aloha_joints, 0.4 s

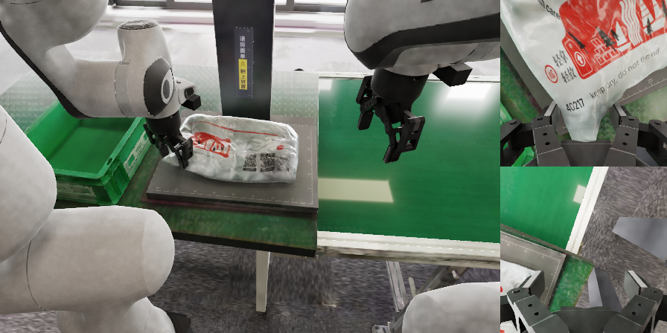R joints 12 -36 6 -153 4 118 35, 331 -139 284, 0 0 -100, -91 -42 0, 85. L joints 14 -7 -8 -158 -3 151 -12, 386 296 114, 0 -1 -100, -41 -91 1, 54. Camera -134 1 671, 68 13 -72, 18 -98 -1
[0.252, -0.126, -0.142, -2.756, -0.046, 2.628, -0.209, 0.63, 0.206, -0.623, 0.111, -2.677, 0.070, 2.052, 0.614, 1.00]

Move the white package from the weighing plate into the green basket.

[0.250, -0.195, -0.142, -2.745, -0.057, 2.547, -0.202, 0.17, 0.206, -0.623, 0.111, -2.677, 0.070, 2.052, 0.614, 1.00]
